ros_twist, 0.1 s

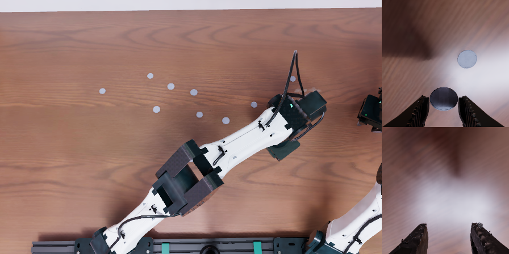R 332 -430 56, -2 1 -100, -47 -88 0, 37. L 274 -163 61, 4 -7 -100, -81 -59 1, 21. Camera 30 25 906, 33 4 -94, 0 -100 -4

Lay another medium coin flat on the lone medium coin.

right_twist: {linear: {x: 0.000, y: 0.000, z: 0.000}, angular: {x: 0.00, y: 0.00, z: 0.00}}
right_gripper: {position: 0.038}
left_twist: {linear: {x: -0.025, y: -0.039, z: -0.038}, angular: {x: 0.05, y: 0.02, z: -0.13}}
left_gripper: {position: 0.010}
